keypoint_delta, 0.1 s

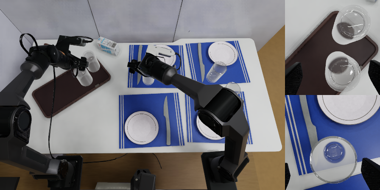R 20 736 398, -2 92 40, 97 11 -20, 93. L -289 711 417, 7 92 39, 99 -1 -17, 86. Camera 863, 0 93 36, 100 0 0

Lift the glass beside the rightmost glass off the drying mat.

R535466493449473489437529461 L513496487495498503504497502
